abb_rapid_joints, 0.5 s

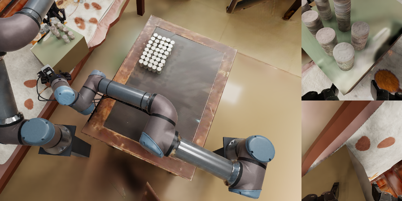R joints 160 -9 19 -153 -113 44, 334 533 37, 62 56 -55, -41 83 38, 61. L joints 90 -48 62 -77 -97 -12, 633 581 39, -44 -13 -89, -27 96 0, 61. Camera -155 -18 1036, 35 2 -94, 8 -100 1
T_ROB_R: MoveAbsJ [160.3,-9.1,19.0,-152.5,-112.8,44.3], vmax, fine, tool0;
T_ROB_R: g_MoveTo 61.0;
T_ROB_L: MoveAbsJ [90.4,-47.7,62.2,-77.2,-97.1,-12.5], vmax, fine, tool0;
T_ROB_L: g_MoveTo 60.7;

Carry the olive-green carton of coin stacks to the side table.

T_ROB_R: MoveAbsJ [160.2,-9.5,19.2,-151.9,-112.9,44.0], vmax, fine, tool0;
T_ROB_R: g_MoveTo 21.4;
T_ROB_L: MoveAbsJ [90.4,-47.9,61.7,-76.0,-97.2,-12.5], vmax, fine, tool0;
T_ROB_L: g_MoveTo 21.3;
